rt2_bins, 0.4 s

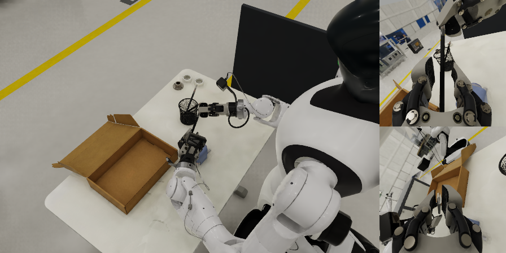R 465 -54 227, 87 48 -10, 23 -57 -79, 10. L 449 25 175, 39 -91 10, -82 -40 -40, 31. Camera 47 666 1126, 35 -54 -77, -84 -54 0

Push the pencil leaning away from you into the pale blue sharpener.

0 128 128 128 128 128 128 255 131 120 129 128 128 128 194
